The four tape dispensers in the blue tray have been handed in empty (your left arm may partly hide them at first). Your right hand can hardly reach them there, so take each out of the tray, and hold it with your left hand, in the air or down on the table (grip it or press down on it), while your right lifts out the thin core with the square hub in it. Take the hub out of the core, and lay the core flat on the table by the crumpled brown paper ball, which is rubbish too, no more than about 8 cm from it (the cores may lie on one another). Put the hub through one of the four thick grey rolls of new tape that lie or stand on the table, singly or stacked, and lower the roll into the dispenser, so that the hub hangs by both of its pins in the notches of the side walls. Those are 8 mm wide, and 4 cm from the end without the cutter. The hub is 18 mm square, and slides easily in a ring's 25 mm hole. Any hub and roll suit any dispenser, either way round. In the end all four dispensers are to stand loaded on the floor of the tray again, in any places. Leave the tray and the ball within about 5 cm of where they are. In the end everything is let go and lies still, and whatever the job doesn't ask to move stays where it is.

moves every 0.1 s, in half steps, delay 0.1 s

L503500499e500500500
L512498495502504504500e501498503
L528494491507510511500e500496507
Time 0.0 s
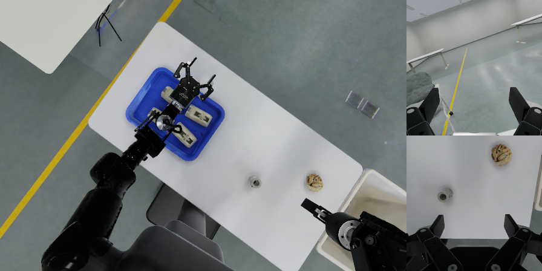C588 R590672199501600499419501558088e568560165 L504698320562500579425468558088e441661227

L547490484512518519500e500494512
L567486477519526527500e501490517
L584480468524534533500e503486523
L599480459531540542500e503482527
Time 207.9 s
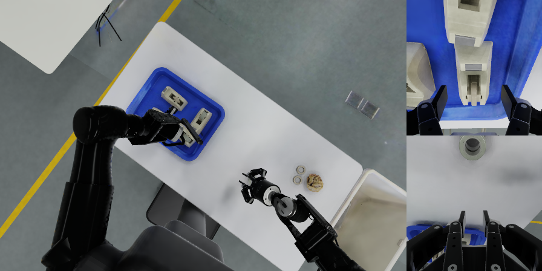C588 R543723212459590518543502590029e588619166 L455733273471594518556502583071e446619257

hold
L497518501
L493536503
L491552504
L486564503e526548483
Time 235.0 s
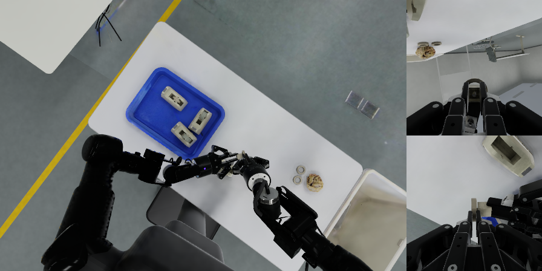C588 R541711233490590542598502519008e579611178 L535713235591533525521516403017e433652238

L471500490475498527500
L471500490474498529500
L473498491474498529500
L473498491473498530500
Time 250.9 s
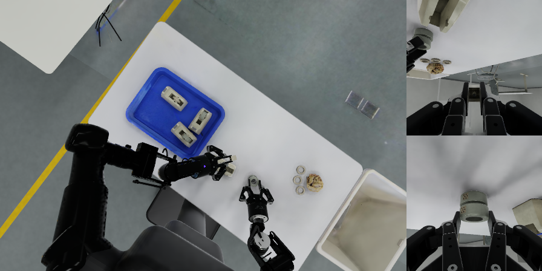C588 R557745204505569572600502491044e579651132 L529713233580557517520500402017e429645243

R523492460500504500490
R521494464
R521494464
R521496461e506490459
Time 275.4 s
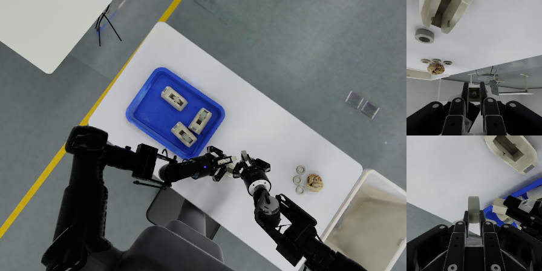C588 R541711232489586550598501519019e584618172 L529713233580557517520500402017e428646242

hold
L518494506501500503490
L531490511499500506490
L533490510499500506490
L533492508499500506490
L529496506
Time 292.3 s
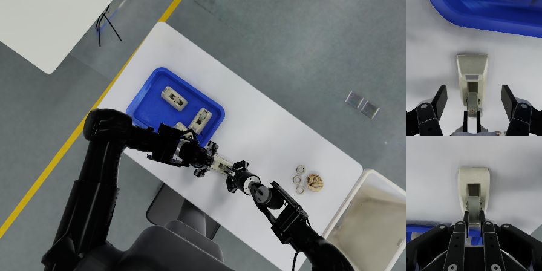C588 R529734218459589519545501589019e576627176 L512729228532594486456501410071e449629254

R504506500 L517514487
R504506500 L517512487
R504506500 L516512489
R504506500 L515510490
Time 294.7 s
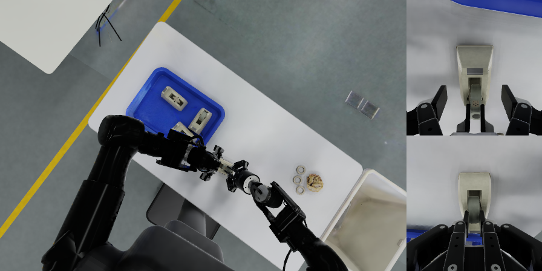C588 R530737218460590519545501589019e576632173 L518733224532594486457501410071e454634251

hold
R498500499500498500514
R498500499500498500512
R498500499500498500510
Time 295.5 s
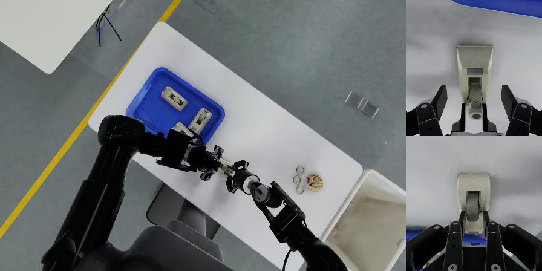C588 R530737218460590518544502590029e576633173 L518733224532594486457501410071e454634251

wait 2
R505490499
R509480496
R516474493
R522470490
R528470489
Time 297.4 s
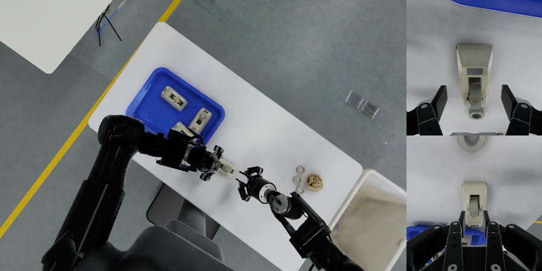C588 R541725213460590518544502590029e587621167 L518733224532594486457501410071e454633251

R521484489
R514490492
R509494493
R506496494
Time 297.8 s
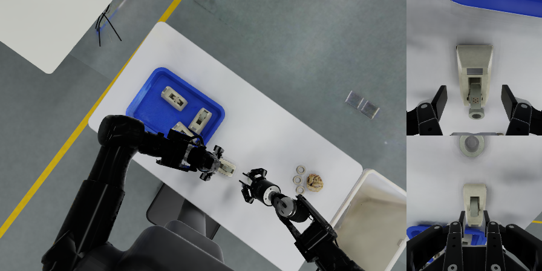C588 R544723212460590518544502590029e589619165 L518733224532594486457501410071e454633251

R505498496
R504500498
hold
hold
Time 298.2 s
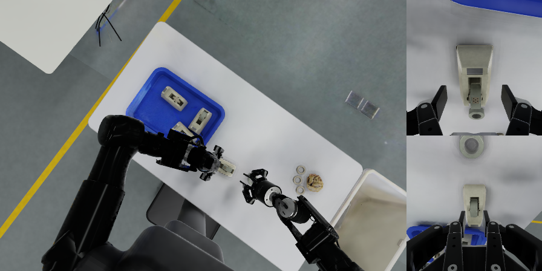C588 R544723211460590518544502590029e589619165 L518733224532594486457501410071e454634251

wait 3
L513516494
L525530489
L533546484
L533558480
L530562481
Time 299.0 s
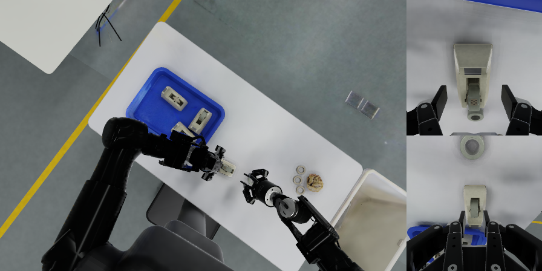C588 R545723211460590518544501590029e589619165 L520736224532594486457502410071e456635249

L525562482
L518552485500500500495
L514542488500500500495
L510530492500500500488
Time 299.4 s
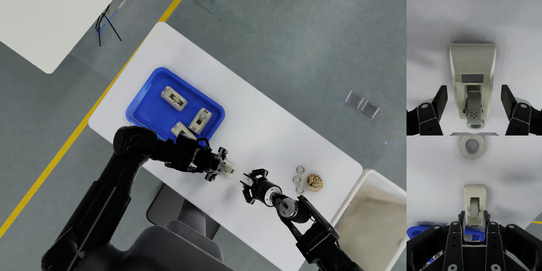C588 R544723211460590518544501590029e589619165 L523743222532594486457502410068e460640245

L507520492498500499490
L504514493498500499494
L501510494
L500506496
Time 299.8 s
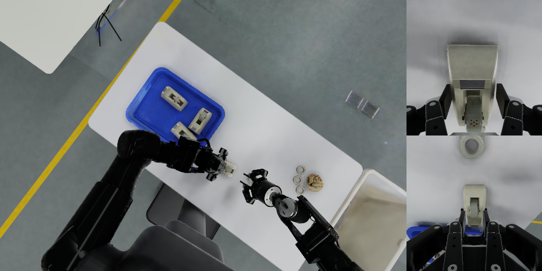C588 R544723211460590518544501590029e589619165 L524745222532594486457502410059e462642244

L500504496
L500504496
hold
hold
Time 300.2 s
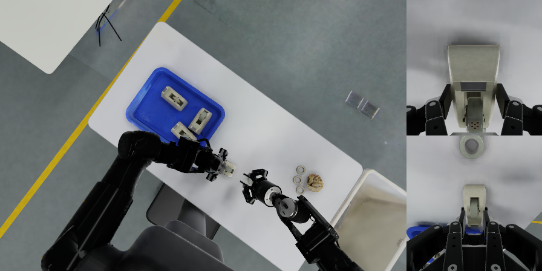C588 R544723211460590518544502590029e589619165 L524745222532594486457501410059e462642243

hold
hold
L500498500500500500460
L499498502502500501460
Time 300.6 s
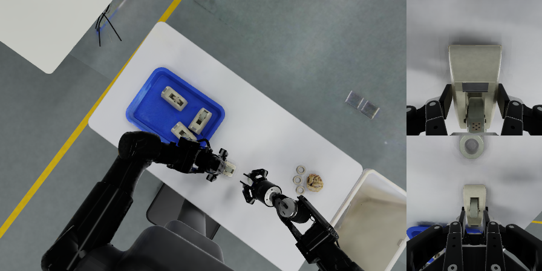C588 R544723211460590518544502590029e589619165 L524745221532594486457501410054e462642243

L498496499499500502460
L497494501499500502460e497504498
L500494504500500500460
L500472504
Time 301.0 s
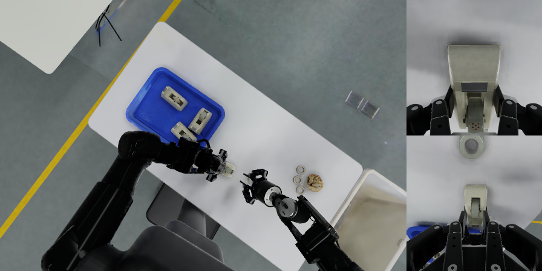C588 R544723211460590518544502590029e589619165 L524745221532594485456501410049e461642243

L501450505500498500490
L496438511500490500490
L494430522501482498490
L482436534501466498490
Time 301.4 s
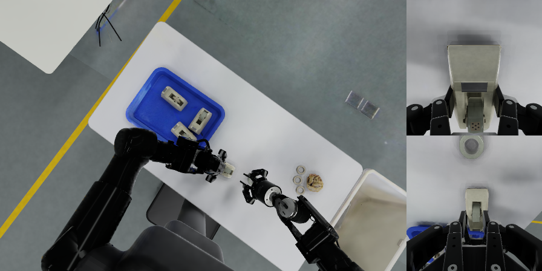C588 R544723211460590518544502590029e589619165 L523742221531594485457500410049e459641245

L473442542501456498490
L465450551503444499490
L456456555503438499490
L452462557500432500490
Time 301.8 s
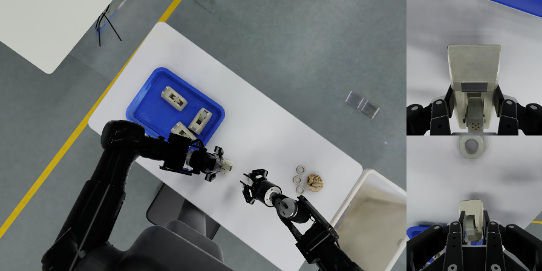C588 R544723211460590518544502590029e589619165 L520736225533594491472501404049e452639248

L449464563500430500490
L446466563500428500490
L445466565502428501490
L442468566502426501490
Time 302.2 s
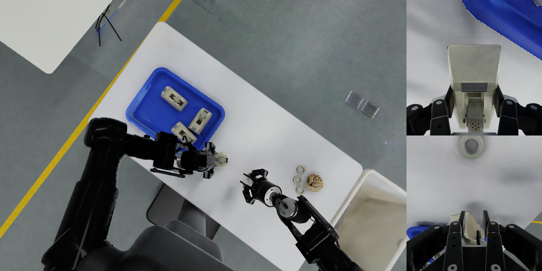C588 R544723211460590518544502590029e589619165 L515732232535594500498500400049e442640248

L442468566502426501490
L441468565502426501490
L441468565502426501490
L441468565500426500490
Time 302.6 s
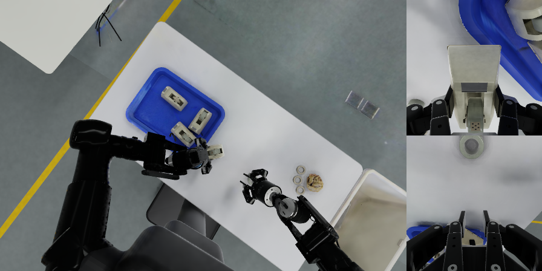C588 R544723211460590518544502590029e589619165 L508729240533594511530501405049e433641247

L440468566500426500490
L440468566500426500490e564358576
L437470567501424503490e581346579
L428470578504420505490e581352564
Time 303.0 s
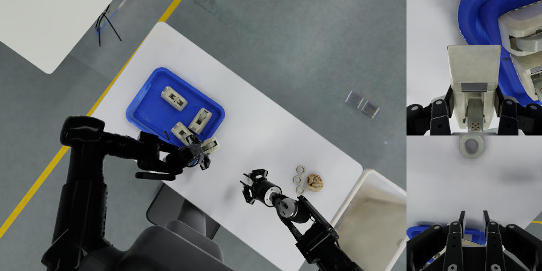C588 R544723211460590518544502590029e589619165 L505726243531594516550498413049e432636250

L418470591508416507490
L419468594508416507490
L423466587506418506490
L427468580505420503490
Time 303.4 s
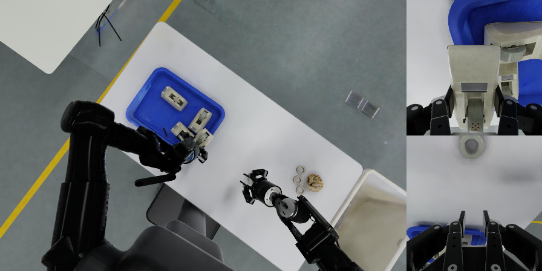C588 R544723211460590518544502590029e589619165 L496723252523594525576499435049e440622256

L428470574505422503490
L429474565503422502490e507450509
L427478557503424502490
L425482551503424502490
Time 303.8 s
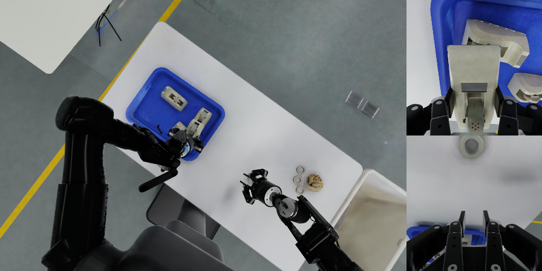C588 R544723211460590518544502590029e589619165 L488721260513594531592501460049e441616258

L425486544502424501490
L424488541502424501490
L422490537502424501490e487480502
L423492536502424501490e487480502
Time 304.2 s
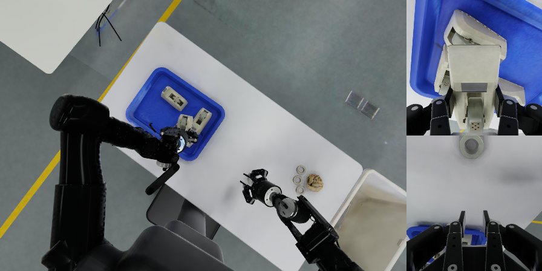C588 R544723211460590518544502590030e589619165 L480720264504594533599501485049e440614258

L424492534502426501490
L423492536502426501490
L423492536502426501490
L424492534503424499490e478486498
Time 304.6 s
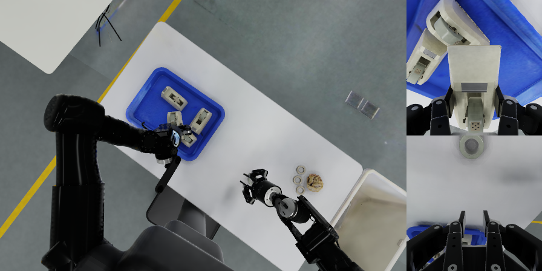C588 R544723211460590518544502590030e589619165 L471719267494594533599502513049e438612258

L426494530503424499490e479486499
L424496529503424499490
L422494533502424501490
L424494534503424499490
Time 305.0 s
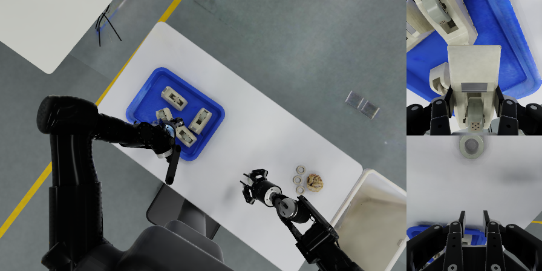C588 R544723211460590518544502590030e589619165 L462719270484594530591502541049e436611258

L424492534503424499490e514460504
L427494533503426499490
L429498533503428499490
L441512528503438499490
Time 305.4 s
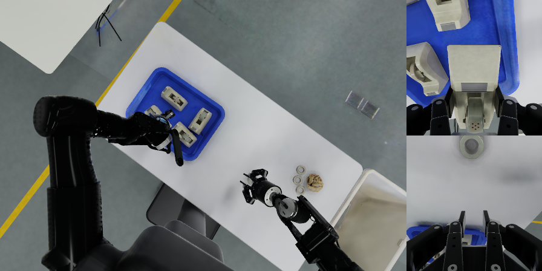C588 R544723211460590518544502590030e589619165 L452719273475594523574503568049e436608258

L448524525503446499490e507508500
L463546520503462499490e521526501
L472564511502472501490
L486580508500484500490
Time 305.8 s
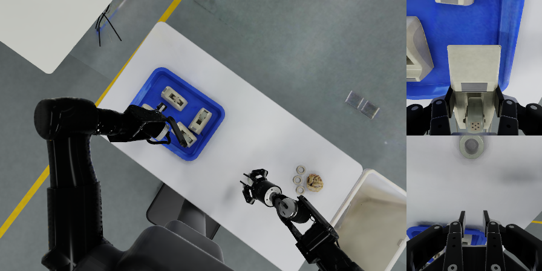C588 R544723211460590518544502590030e589619165 L446722275471594519560502580049e436609258

L492584505500490500490
L496584502501494498490
L499576502
L501566503e540550491
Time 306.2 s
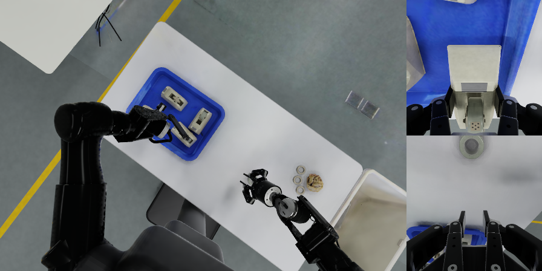C588 R544723211460590518544502590030e589619165 L445732276470594518556502583049e441616258

L502550501e539534493
L502542501
L502534501
L503530502
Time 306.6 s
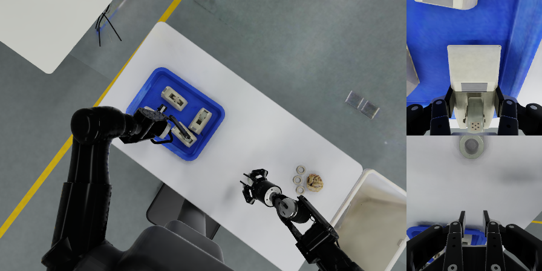C588 R544723211460590518544502590030e589619165 L445738276470594518556502583049e444621257

L503524502
L503522502
L502520501e527514493
L502520501e529512494
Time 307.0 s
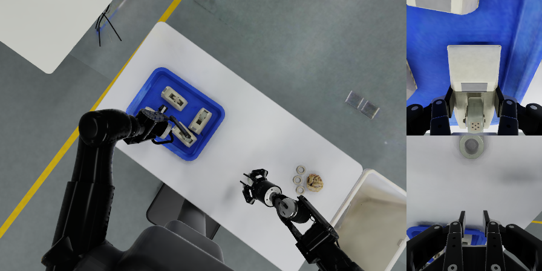C588 R544723211460590518544502590030e589619165 L445741276470594518556502583049e446623256

L502518501
L502514504
L502508504
L502506504
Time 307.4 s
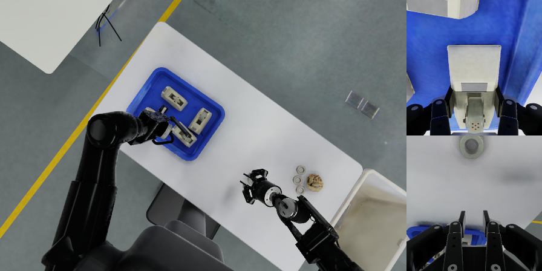C588 R544723211460590518544502590030e589619165 L445743276470594518556502583049e448625255

L502502501
hold
hold
hold
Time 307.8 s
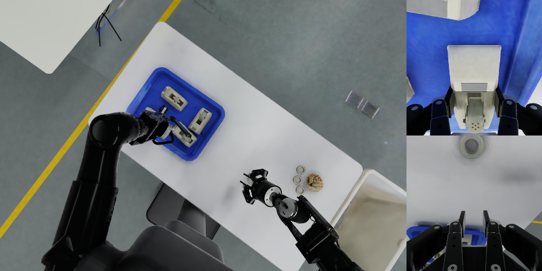C588 R544723211460590518544502590030e589619165 L445743276471594518556502583049e449625255

hold
hold
hold
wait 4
L500500500500500500518
